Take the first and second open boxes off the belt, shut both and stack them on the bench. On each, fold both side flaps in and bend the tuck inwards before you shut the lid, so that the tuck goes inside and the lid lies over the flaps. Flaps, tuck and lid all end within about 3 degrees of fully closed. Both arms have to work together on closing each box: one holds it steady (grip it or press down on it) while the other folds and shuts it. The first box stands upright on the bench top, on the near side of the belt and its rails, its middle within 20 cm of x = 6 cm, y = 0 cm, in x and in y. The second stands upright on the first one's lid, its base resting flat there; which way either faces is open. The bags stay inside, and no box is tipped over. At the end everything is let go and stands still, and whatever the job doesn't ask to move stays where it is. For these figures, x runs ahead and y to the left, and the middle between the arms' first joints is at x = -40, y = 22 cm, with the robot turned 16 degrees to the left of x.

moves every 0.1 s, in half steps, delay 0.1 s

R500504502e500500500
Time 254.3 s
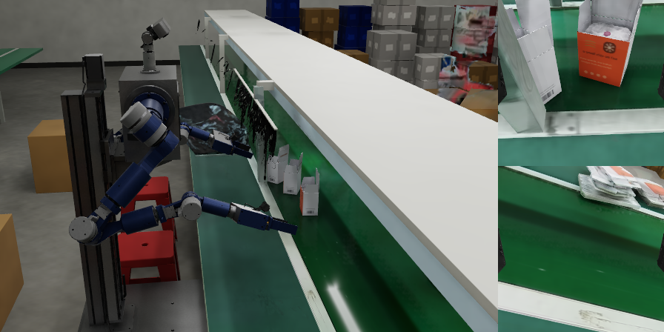C520 R530672602593534512522471407086e391659569 L502678797591539511511502401087e360660781

R503516508506500499500e499500504 L499492504
R503530521510498499500e497500506 L499492504
R502546533512496500500e497500508
R496558546514494498500e495498507
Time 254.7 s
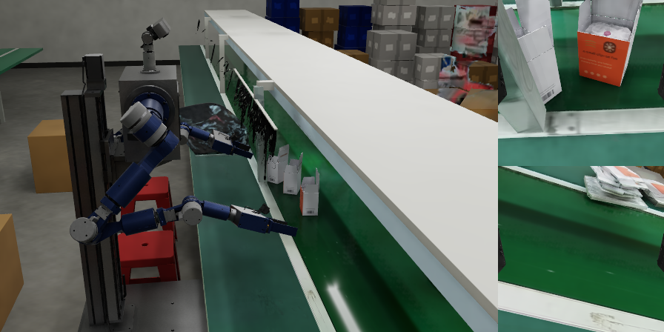C520 R530676605593532515524475406086e390659569 L502678797591539511511502401087e360660781

R486568559514492498500e493498507
R472576571516492500500e493498509
R459578583516490500500e493496509
R445574596514488498500e493496507
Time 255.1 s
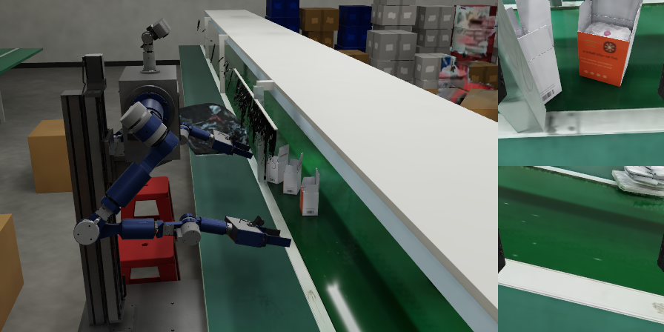C520 R525691619592529525530484406086e388658571 L502678797591539511511502401087e360660781

R430566600514488500500e493496507
R420556600514486500500e493496505
R417544596514486498500e496496503
R418532588510486497500e496496503
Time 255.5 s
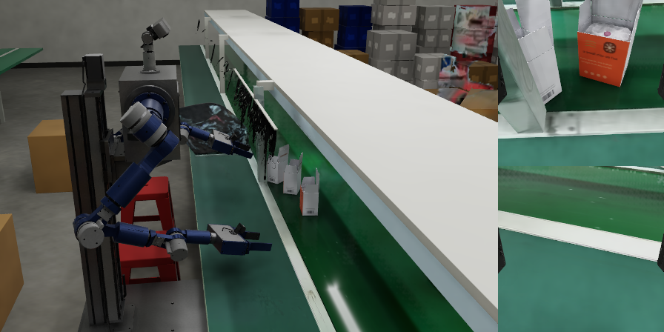C520 R510704640590525537539494408086e387656572 L502678797591539511511502401087e360660781

R426520573508488497500e497498504
R443512553508492497500e498498502
R466508532506496501500e500500502
R488502513e500500502
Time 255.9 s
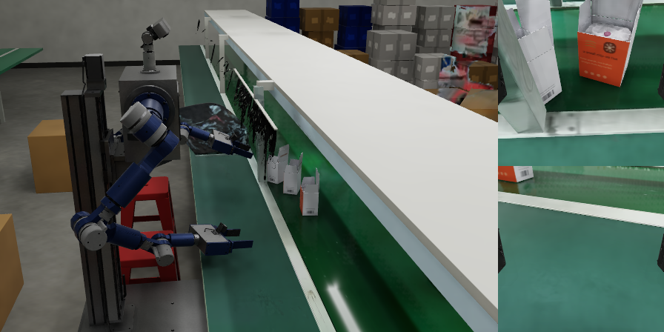C520 R495708654587521545546499411086e386656572 L502678797591539511511502401087e360660781

hold
hold
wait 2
L511508489500502500500e510506499
L541526465498508502500e541524497
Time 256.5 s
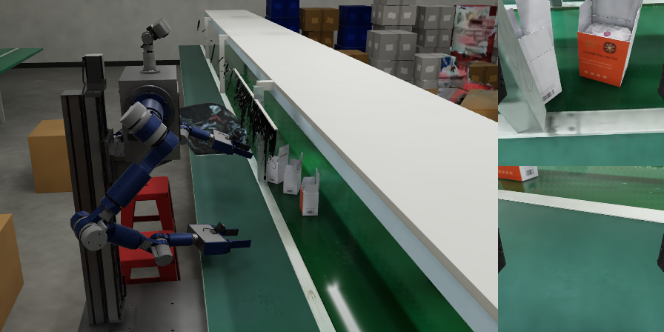C520 R494708655587521545546500411086e386656572 L502678797592539511511502401087e362661781

L580542432494516501500e577542496
L612546402492522501500e611552497
L631538382494528501500e634550496
L640522373498532500500e648538497
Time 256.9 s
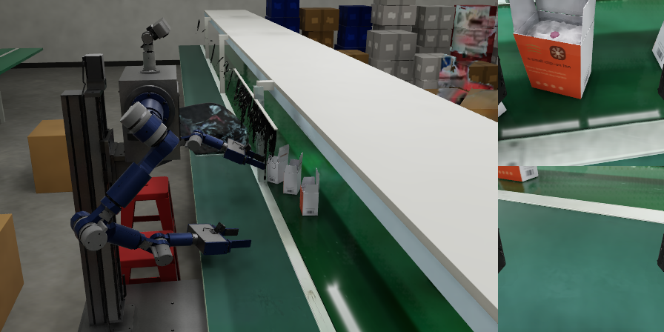C520 R494708655587521545546500411086e386656572 L521687780591541497497499400087e379669781

L634504375500530498500e648524497
L618492387502528498500e633510498
L590486413504522499500e607500498
L551486448502514498500e565496499
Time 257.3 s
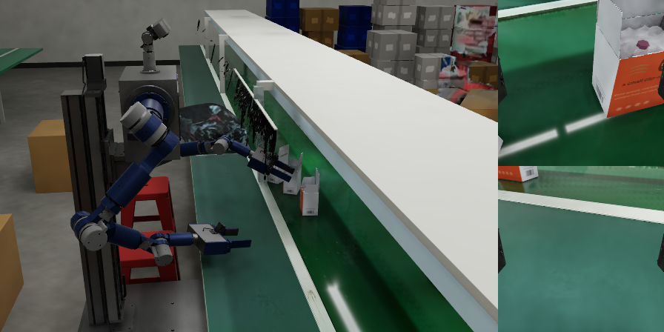C520 R494708655587521545546500411086e386656572 L547690755588541477475499403087e407674780

L521490481e524498499
L504498497
hold
hold
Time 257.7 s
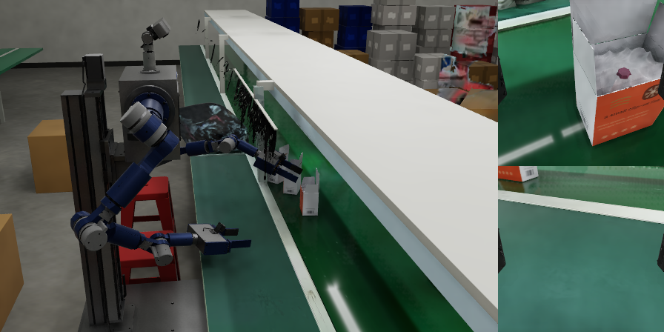C520 R494708655587521545546500411086e386656572 L551688750588540474471500404087e414673780

hold
L504506499500500500460
L509510495500502500460
L511512491500504500472
L513514492500506500484
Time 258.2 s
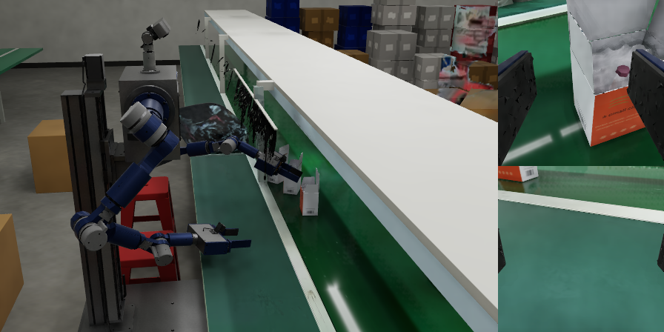C520 R494708655587521545546500411086e386656572 L552690749587541473470500405046e415673780

L534522488500504500494
L551524483
L538514487
L519506494
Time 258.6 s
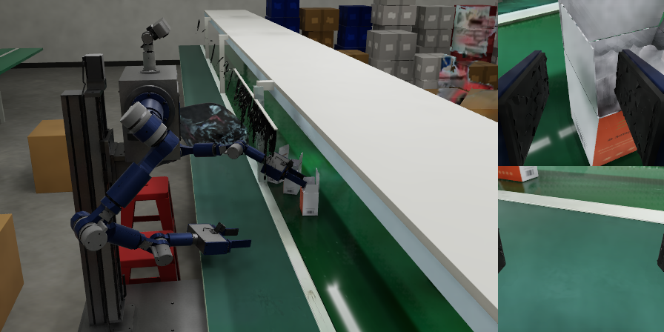C520 R494708655587521545546500411086e386656572 L560695747586541471468500405037e421672781

L513506496
L513506496
L513504496
L512502504500500500475
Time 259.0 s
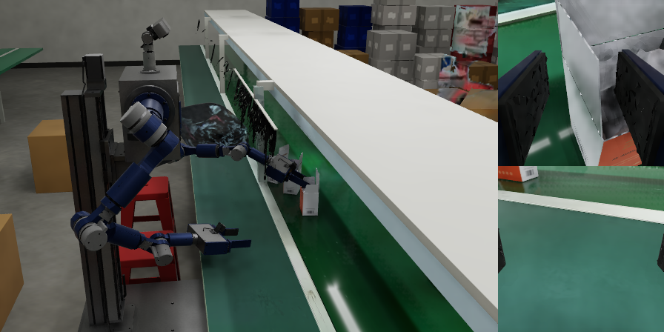C520 R494708655587521545546500411086e386656572 L563696746586541471468500405036e424671780

L513500510500500500475
L509504509500500500491
L505510505
L504508503
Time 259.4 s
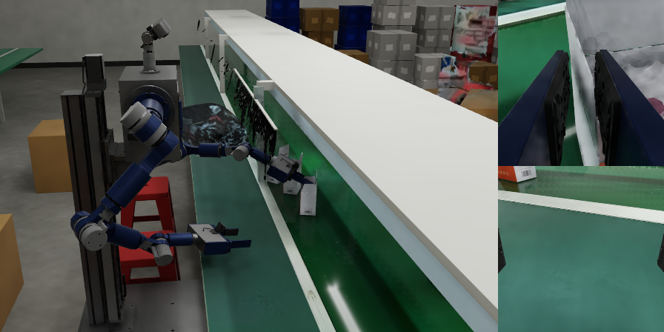C520 R494708655587521545546500411086e386656572 L565696747587540471468499405013e426671780

hold
L500500500500500500488
L500500500500500500488
hold
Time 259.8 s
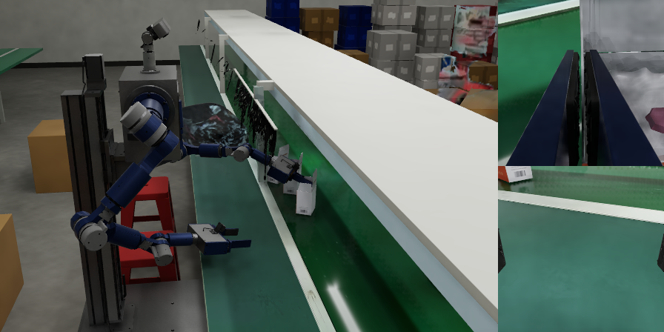C520 R494708655587521545546500411086e386656572 L565697747587540470468499405002e427671781

hold
hold
L500476500
L500452500
L500470502
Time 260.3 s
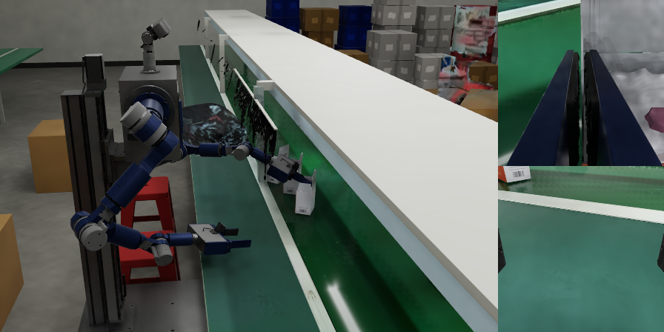C520 R494708655587521545546500411086e386656572 L565695747586542471468500405002e427670781

L500490500
hold
hold
hold
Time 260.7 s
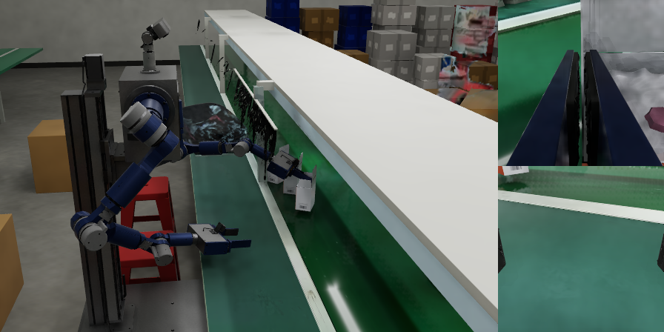C520 R494708655587521545546500411086e386656572 L565693748586542471468500405002e427671781

L494498503e492502497
L474500517500496500499e470508500
L445502535500494500499e438514508
L421500550498494498499e414516513
L403498560498492498499e393512514
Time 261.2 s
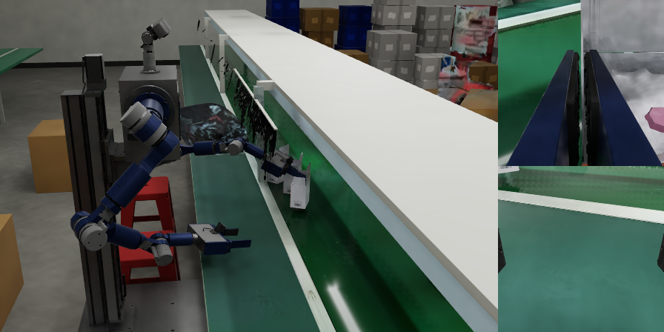C520 R494708655587521545546500411086e386656572 L557691752587540473470500404002e418672782

L391490564500490498499e381504514
L382480565502492498499e377494514
L385472563504492499499e381484514
L396464557504492499499e391478516
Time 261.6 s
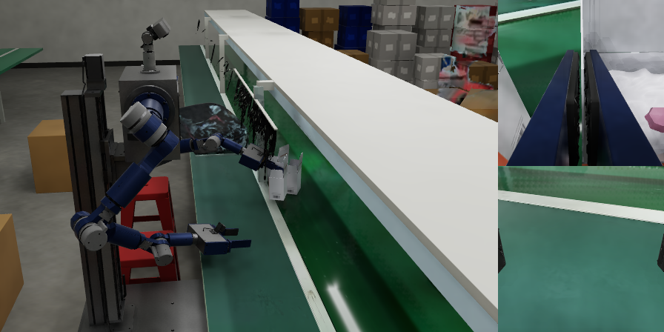C520 R494708655587521545546500411086e386656572 L533687766590539479477501403002e394672785

L411462547e409474514
L431470533502498498499e430476509
L459482519e457484504
L485496506e486494502
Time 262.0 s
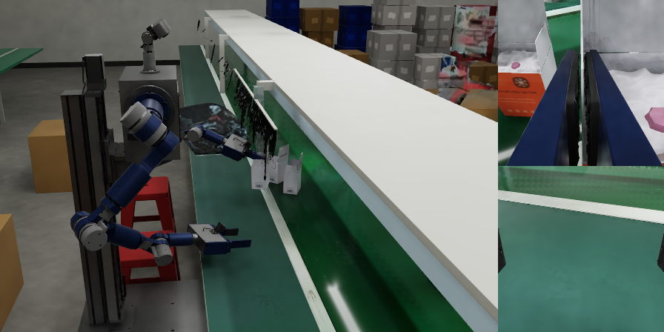C520 R494708655587521545546500411086e386656572 L517680775591538483480504402002e377668788

hold
hold
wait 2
L493508477500504502499e497500492
L477528416499516504499e486498484
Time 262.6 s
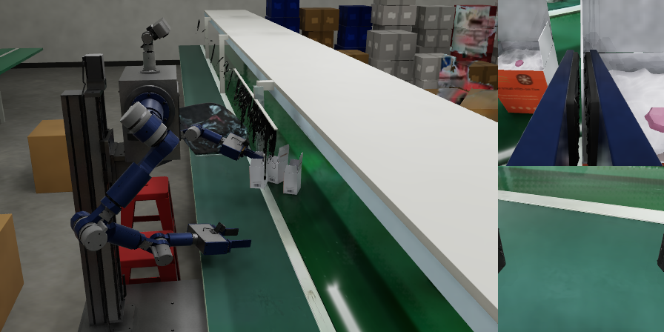C520 R494708655587521545546500411086e386656572 L516679775591538482479504402002e374667787

L454542349499530506499e475494478
L431538307497538508499e469490474
L419522304495538505499e467488473
L423502334496532501499e469488476
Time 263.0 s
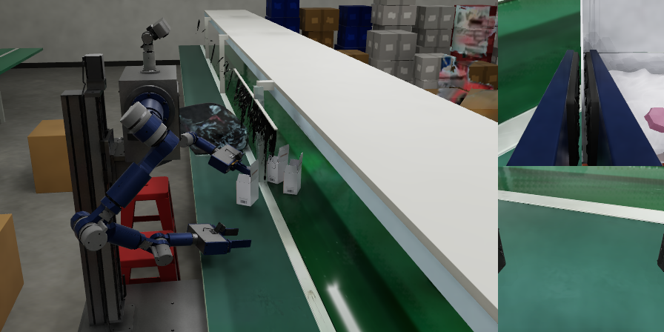C520 R494708655587521545546500411086e386656572 L504687741582541461457501410002e370666783

L449496398496520499499e478490483
L481498463498506500499e491496495
L497500496
hold
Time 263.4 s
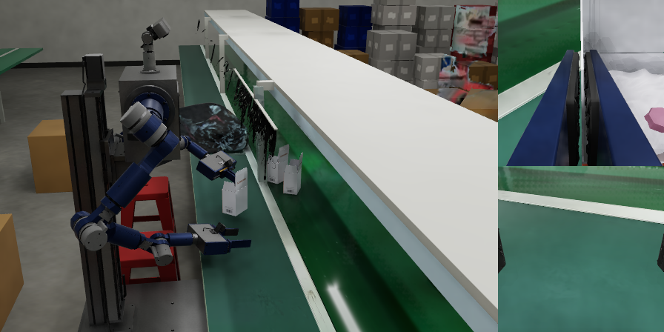C520 R494708655587521545546500411086e386656572 L495686722577540451446499416002e366665780

hold
hold
L505504491e508504499
L521516464500504500499e527514479
L540528429500506502499e553524451
